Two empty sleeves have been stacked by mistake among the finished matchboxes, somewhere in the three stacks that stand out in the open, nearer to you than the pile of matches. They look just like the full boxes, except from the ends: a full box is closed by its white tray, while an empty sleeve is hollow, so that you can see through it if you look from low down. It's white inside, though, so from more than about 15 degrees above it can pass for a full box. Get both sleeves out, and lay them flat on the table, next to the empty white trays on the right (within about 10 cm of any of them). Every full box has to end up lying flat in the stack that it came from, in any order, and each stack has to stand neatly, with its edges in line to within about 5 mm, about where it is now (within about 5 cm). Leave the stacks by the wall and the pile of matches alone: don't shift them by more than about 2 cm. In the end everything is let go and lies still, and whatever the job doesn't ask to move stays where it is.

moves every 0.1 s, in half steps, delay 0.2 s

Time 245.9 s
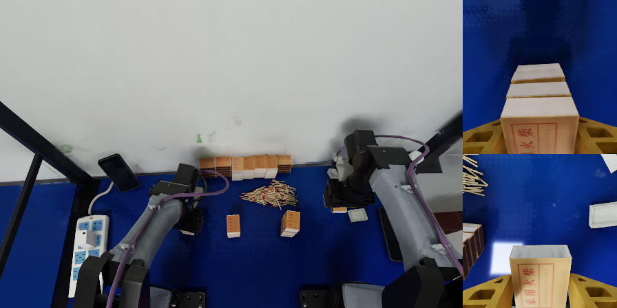C562 R575684303499600498600500498036 L468707295500600500598500480036

R526596517504494500500
R520592519508496499500
R514582520510498499500
R510556519510498499500
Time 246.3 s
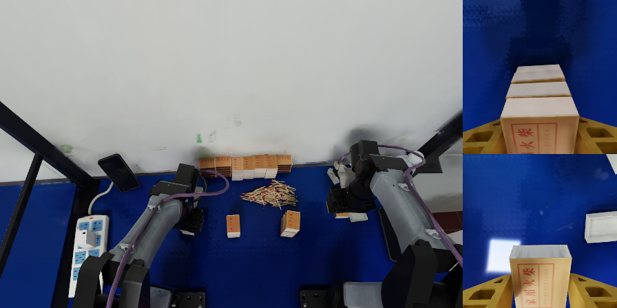C562 R579697302499600495600501501036 L468707295500600500598500480036

R508546519510500499500
R506544517510500499500
R503546508506500499500
R503544504
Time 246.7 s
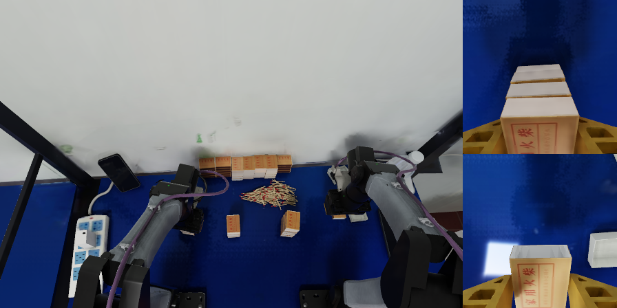C562 R581704304499600498600501502036 L468708295500600500598500480036

R503534504
R503530504
R504530502
R502532500
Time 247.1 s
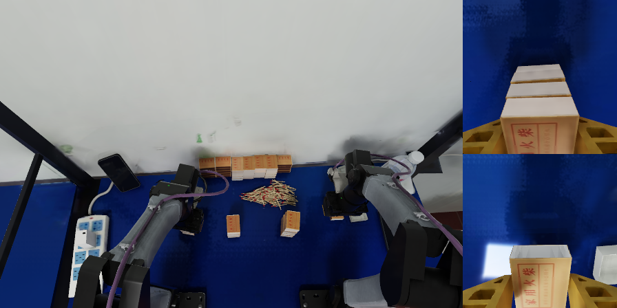C562 R581709304499600498600501502036 L468708295500600500598500480036

R502528498
R502522498
R502518498
R498516498
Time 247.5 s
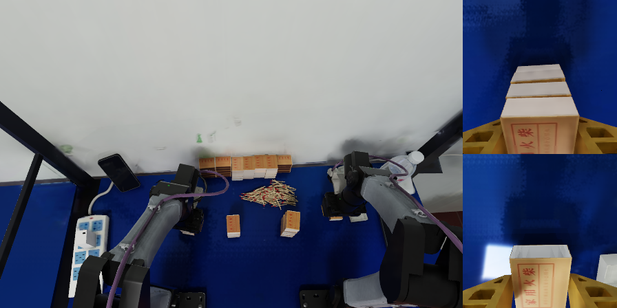C562 R581711305499600499600501503036 L468708295500600500598500480036

R494516497502504500500
R492516497
R495516495
R495514495
